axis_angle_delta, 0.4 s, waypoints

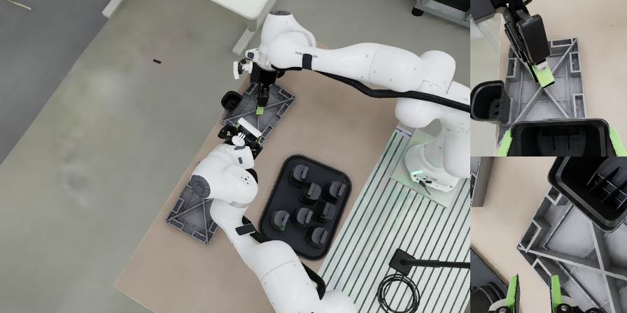R 646 -188 116, -21 64 -74, 39 -64 -66, 29. L 623 -70 206, -3 -76 -65, -99 8 -6, 76. Camera 465 289 1528, 11 -19 -97, -86 -51 0

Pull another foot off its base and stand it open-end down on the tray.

right position: -1.2 3.2 6.0; rotation: 0.95 0.18 -0.25 30.0; gripper: 7.0
left position: -0.5 3.6 3.2; rotation: -1.00 -0.04 0.00 28.7; gripper: 3.5
